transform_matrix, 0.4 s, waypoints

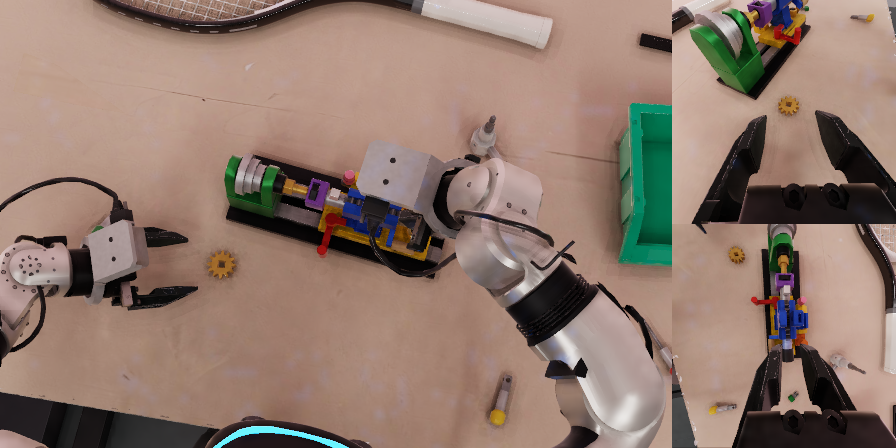R 340 -37 138, 16 40 -90, 99 -10 13, 19. L 251 190 43, 37 -79 -49, -91 -42 0, 53. Camera 81 -19 936, 27 6 -96, 22 -98 0
right matrix: 0.043 0.986 0.158 0.340 0.909 -0.105 0.404 -0.037 0.415 0.126 -0.901 0.138; gripper: 0.019
left matrix: 0.203 -0.908 0.366 0.251 -0.441 -0.419 -0.794 0.190 0.874 0.000 -0.486 0.043; gripper: 0.053

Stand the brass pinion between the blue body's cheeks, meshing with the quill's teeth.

right matrix: 0.267 0.945 0.187 0.341 0.799 -0.326 0.505 -0.049 0.539 0.015 -0.842 0.137
left matrix: 0.203 -0.908 0.366 0.251 -0.440 -0.419 -0.794 0.190 0.875 0.000 -0.485 0.043; gripper: 0.054
